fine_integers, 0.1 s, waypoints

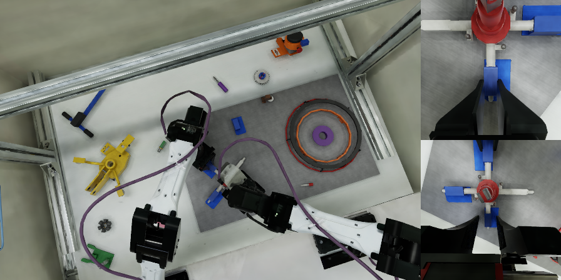R 213 -26 32, 41 27 -87, 56 -83 1, 43. L 331 50 30, -13 -10 -99, -55 83 -1, 17. Camera 233 70 956, 18 -5 -98, -28 -96 0
21309,-2646,3206,-27755,-8579,-7405,4277,33100,5012,3030,8641,-28623,875,1676

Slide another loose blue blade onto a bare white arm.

20283,-3425,4964,-27773,-8687,-7324,4322,33112,4996,3035,8650,-28468,885,0
